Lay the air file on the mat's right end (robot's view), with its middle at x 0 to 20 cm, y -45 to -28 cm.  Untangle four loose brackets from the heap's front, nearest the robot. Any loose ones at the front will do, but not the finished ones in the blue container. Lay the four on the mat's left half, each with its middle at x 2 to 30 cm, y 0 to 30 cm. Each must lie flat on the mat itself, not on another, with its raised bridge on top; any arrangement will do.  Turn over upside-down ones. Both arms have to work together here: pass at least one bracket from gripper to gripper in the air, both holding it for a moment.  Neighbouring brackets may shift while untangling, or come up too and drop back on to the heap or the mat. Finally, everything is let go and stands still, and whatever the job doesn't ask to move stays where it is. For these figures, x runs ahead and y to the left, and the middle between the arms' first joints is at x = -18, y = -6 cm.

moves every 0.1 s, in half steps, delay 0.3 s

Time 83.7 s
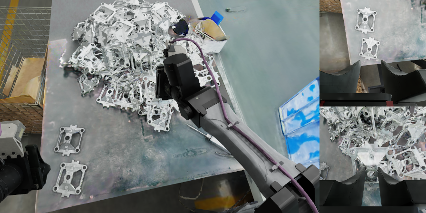C564 R501643340465558574594527523027 L422633271493579561600501509046

R503498500
R503498500
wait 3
R481502477497496495490
R462506453493492490490
R445508443492490489490
R433502437493488490490
R435504440492490489490
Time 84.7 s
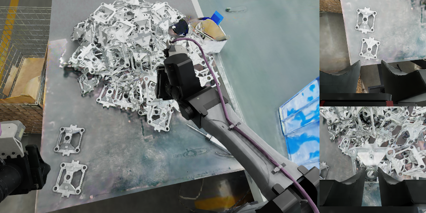C564 R501644338466560573594525523027 L422633271493579561600501509046

R439508443491494487490
R438516444491494487490
R434528446488494487490
R436542448486494483490
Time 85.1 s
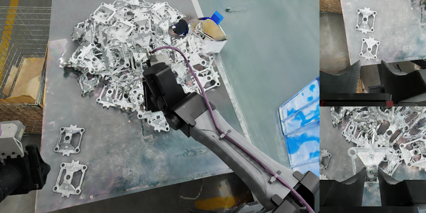C564 R492643327465566567594520529027 L422633271493579561600501509046

R431552451484494482490
R427556453484494482490
R428556458486494480490
R427566473486494480490
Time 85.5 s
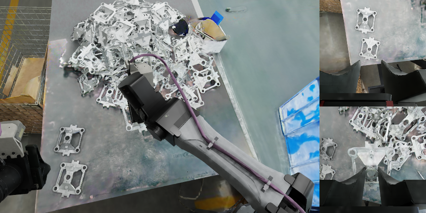C564 R482643316466571561593515534027 L422633271493579561600501509046

R425574485487494482490
R428582492487494482490
R434590503487494482490
R437592515488494484490
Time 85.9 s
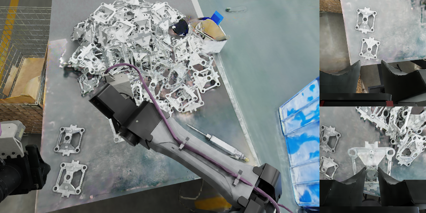C564 R471647310469578555592510538027 L422633271493579561600501509046

R441594520490494485490
R444598521490492485490
R444602518488490487490
R449598514488490487490
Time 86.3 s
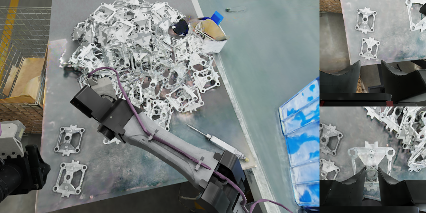C564 R461656312473582551592506540027 L422633271493579561600501509046

R462608505488490487490
R471614501489490488490
R481618494491492491490
R487616492493492493490
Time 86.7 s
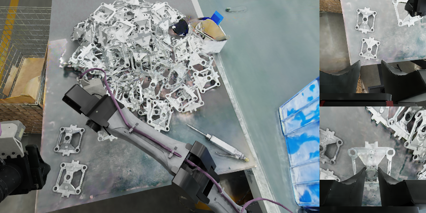C564 R453666317476585548591503541027 L422633271493579561600501509046

R502616482490494490490
R510618476488494487490
R511612477488494487490
R508608477489494488490
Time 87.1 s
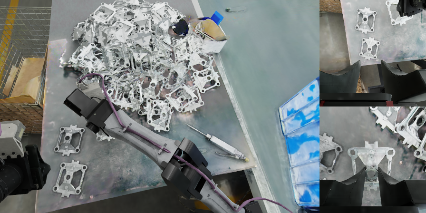C564 R449676320474584548591504542027 L422633271493579561600501509046

R511598477489494488490
R514588475488494487490
R513578476488494487490
R509572479488494487490
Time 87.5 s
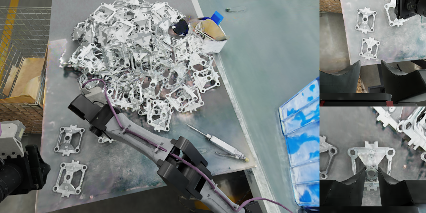C564 R449682320474583548591504542027 L422633271493579561600501509046

R509562479488494487490
R509550479489494488490
R504544482490494490520
R501542484493494493520
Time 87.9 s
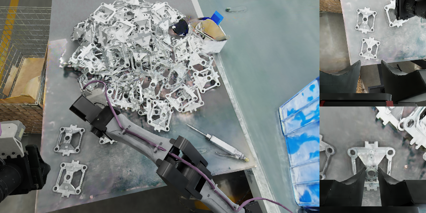C564 R449684319475584548591503542027 L422633271493579561600501509046

R500542486493494493518
R500544486493494493500
R500544486493494493500
R500544486493494493500
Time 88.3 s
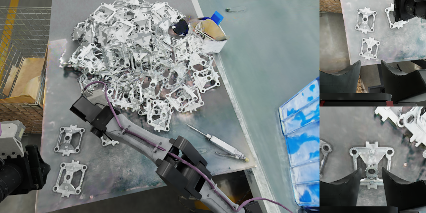C564 R450685319477585547591502542045 L422633271493579561600501509046

R498544484493494493500
R500504486493494493500
R500464486493496493500
R500428490494498499500
R499414496
R530448498494508509500
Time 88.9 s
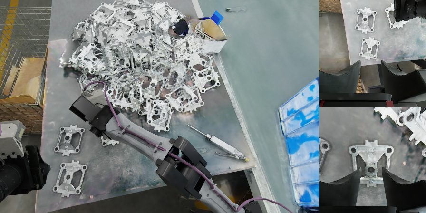C564 R451683318478587545590501543046 L422633271493579561600501509046

R553476506493516515500
R583496502489522515500
R597494505487526519500
R594492501488526521500
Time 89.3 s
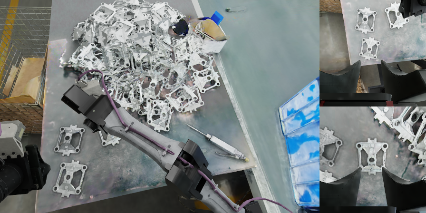C564 R452669317476586545591503542046 L422633271493579561600501509046

R590496495486526522500
R561504489487516517500
R560510487486516515500
R569512490487518517500
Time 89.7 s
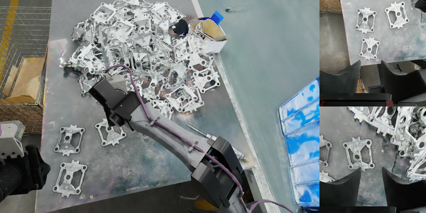C564 R469665321473584547595515527046 L422633271493579561600501509046

R582512488485522520500
R561506493489518515500
R561504493487518517506
R565510491488518518506
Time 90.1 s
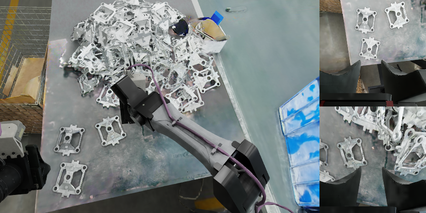C564 R478665321471583547595523519046 L422633271493579561600501509046

R580514487486520522500
R559512490489516515500
R558510488487516517500
R562512487487516519500
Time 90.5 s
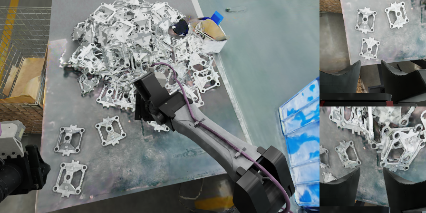C564 R489664323469581549594532507051 L422633271493579561600501509046

R574514487486518522500
R559512490488516518500
R542518487488512518500
R534528486487510517500
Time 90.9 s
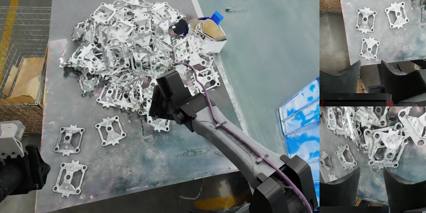C564 R501662324467580551591541496051 L422633271493579561600501509046

R534532486486510515500
R532530487488510514500
R518524484491506511500
R506526484493502507500
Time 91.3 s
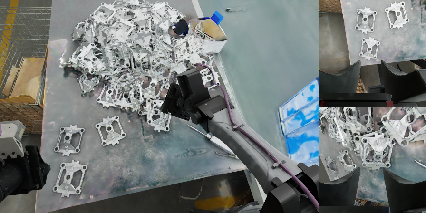C564 R509662326466578553587548486051 L422633271493579561600501509046

R496530483493500505500
R493536483492498503500
R493540483491498501500
R493544483488498501500
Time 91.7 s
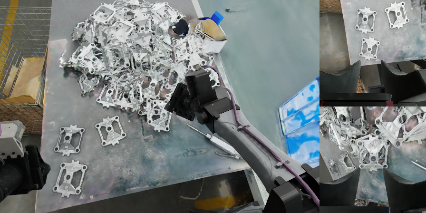C564 R512663327464577554584551482051 L422633271493579561600501509046

R493550483488498501500
R493550480488498501500
R494552477487498499500
R495550476484498499500
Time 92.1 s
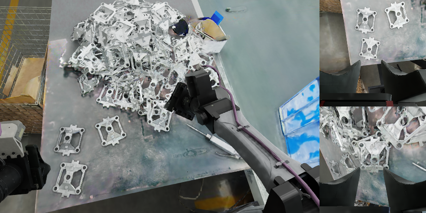C564 R512663328464575555583553483051 L422633271493579561600501509046

R494548477486498498500
R495546479487498499500
R495546479487498499500
R497546478487498499500
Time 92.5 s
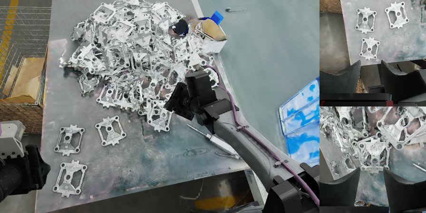C564 R511664328464575555583553482051 L422633271493579561600501509046

R497546478486498498500
R497546478486498498500
R497546478486498498500
R497546478486498498500
R497546478486498498500
R498540480489496498500
R497524485493498500500
R495508493
R496502498
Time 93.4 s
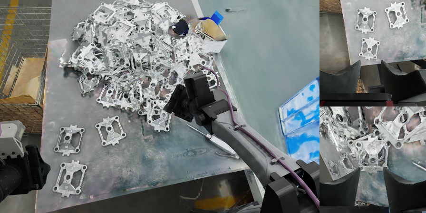C564 R511668326464578552584551480051 L422633271493579561600501509046

R498502497
R498502497
R498502497
hold
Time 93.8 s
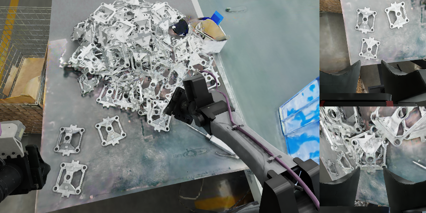C564 R511669326464578551583551480051 L422633271493579561600501509046

R498502497
hold
hold
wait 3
R493510505
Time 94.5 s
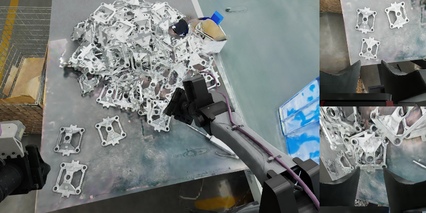C564 R511669325464578550583551480051 L422633271493579561600501509046

R489518508
R484530509
R486536508496498498500
R487536509
R488532511
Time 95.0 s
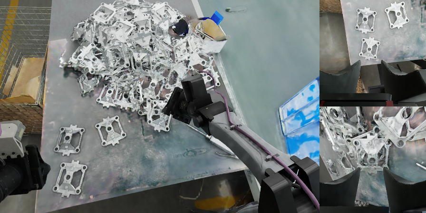C564 R509670326463577551583553481051 L422633271493579561600501509046

R485530513
R485530513
R485530513
R485528513
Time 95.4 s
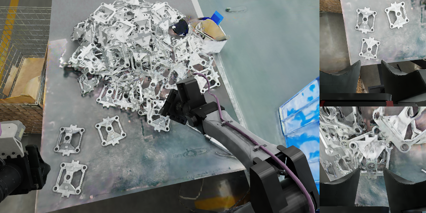C564 R507676327462578550583552482051 L422633271493579561600501509046

R492518513
R498508511
R504500512
R504498512
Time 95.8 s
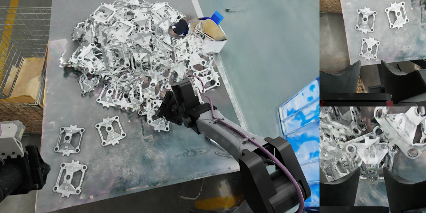C564 R503681328461578548583552482051 L422633271493579561600501509046

R504498512502502496460
R504498512502502496460
R504498512502502496466
R503496510503502498475
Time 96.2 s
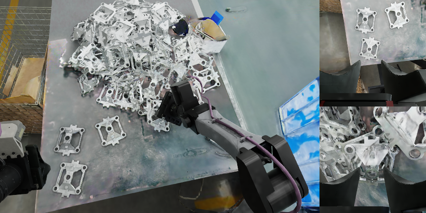C564 R503682328461578548583552482043 L422633271493579561600501509046

R503496510503502498474
R504496512502502496474
R508486501
R513476493
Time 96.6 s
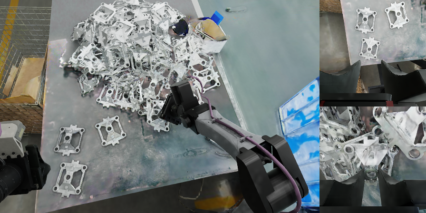C564 R503682328461579548583552482027 L422633271493579561600501509046

R518464484
R524452478
R524434478509502499490
R522422479510502500490
R524416478510502500490
R525414477510502500490
